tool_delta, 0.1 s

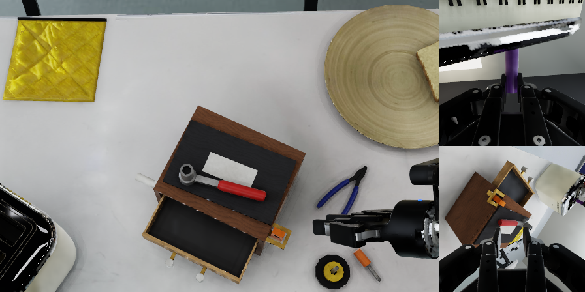R 156 935 209, -74 64 19, -66 -66 -35, 33. L -425 949 215, 0 -4 100, -100 -8 -1, 16. Camera 1175, 0 94 33, 100 0 0

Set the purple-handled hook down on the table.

R491498495499494495501 L500496498500500500484
